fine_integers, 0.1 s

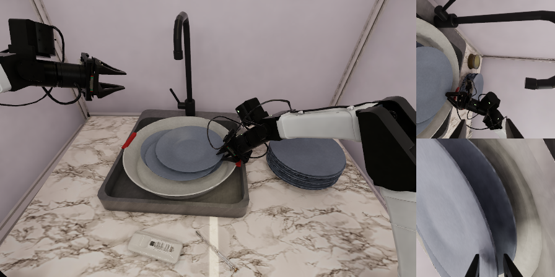R 426 -51 67, 27 59 -76, -34 -68 -65, 23. L 453 236 320, 55 -77 -33, 17 -28 95, 38. Camera -79 1 563, 77 -1 -64, 0 -100 2
42598,-5147,6675,-23807,5511,-1758,2329,45315,23644,32030,18419,5644,4351,3787

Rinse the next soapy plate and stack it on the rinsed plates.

42660,-5117,6720,-23770,5514,-1819,2366,45312,23644,32030,18418,5648,4349,3808
